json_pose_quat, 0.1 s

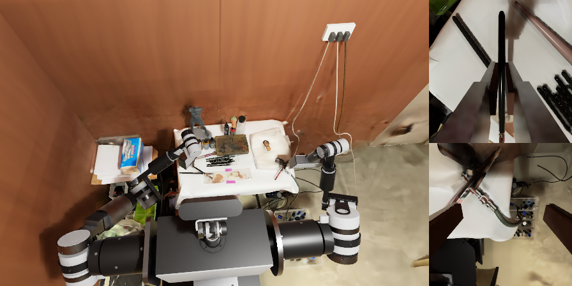R 408 -473 87, 25 3 -97, -2 -100 -4, 74. L 484 79 64, 1 1 -100, 79 -62 0, 6. Camera -163 -2 1285, 53 -4 -84, -8 -100 -1
{"right": {"position": [0.408, -0.473, 0.087], "rotation": [0.017, -0.992, 0.011, -0.126], "gripper": 0.074}, "left": {"position": [0.484, 0.079, 0.064], "rotation": [0.004, -0.900, -0.437, -0.007], "gripper": 0.006}}

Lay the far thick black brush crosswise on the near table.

{"left": {"position": [0.469, 0.062, 0.065], "rotation": [0.004, -0.962, -0.273, -0.012], "gripper": 0.004}}
